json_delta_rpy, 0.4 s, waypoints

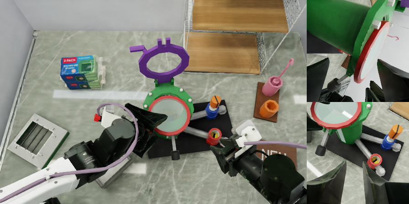R 203 -149 201, 75 57 -34, 61 -79 0, 29. L 259 20 158, 70 -46 -55, 46 -30 84, 85. Camera 6 -4 869, 43 5 -90, 5 -100 -3

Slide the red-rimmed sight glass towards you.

{"right": {"position": {"x": 0.1, "y": 0.0, "z": 0.2}, "rotation": {"roll": 0.0, "pitch": -0.1, "yaw": 0.1}}, "left": {"position": {"x": 4.4, "y": -5.6, "z": 2.4}, "rotation": {"roll": -0.2, "pitch": -0.4, "yaw": -1.4}}}
